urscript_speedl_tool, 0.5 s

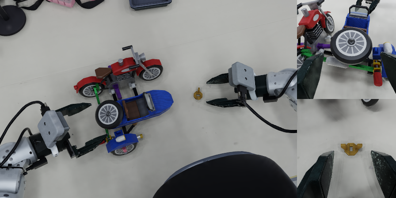R 152 654 257, -86 50 7, 8 0 100, 47. L -115 596 167, 83 26 49, 51 0 -86, 74. Camera 684, 0 94 34, 100 0 0

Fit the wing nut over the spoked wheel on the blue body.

speedl(in_tool([0.000, 0.000, 0.033, 0.00, 0.00, 0.00]), a=5) # right
rq_move(110) # right
speedl(in_tool([0.000, 0.000, 0.000, 0.00, 0.00, 0.00]), a=5) # left
rq_move(24) # left
